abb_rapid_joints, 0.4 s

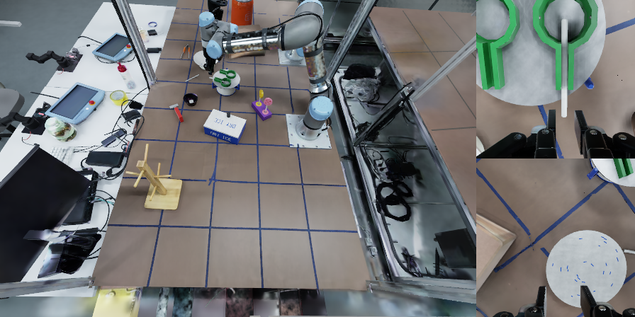R joints 92 -74 81 -97 -90 -139, 601 -217 261, -1 0 -100, 63 78 -1, 36. L joints -107 -120 -80 -71 90 183, 612 49 146, 0 0 -100, 33 94 0, 22. Camera 467 1124 1014, -4 -47 -88, -100 -2 5
T_ROB_R: MoveAbsJ [92.2,-74.4,81.1,-97.3,-89.9,-139.2], vmax, fine, tool0;
T_ROB_R: g_MoveTo 36.4;
T_ROB_L: MoveAbsJ [-107.5,-119.7,-79.6,-70.9,89.7,183.2], vmax, fine, tool0;
T_ROB_L: g_MoveTo 21.9;

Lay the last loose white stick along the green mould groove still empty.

T_ROB_R: g_MoveTo 35.7;
T_ROB_L: MoveAbsJ [-107.4,-119.5,-79.3,-71.1,89.6,183.1], vmax, fine, tool0;
T_ROB_L: g_MoveTo 21.8;
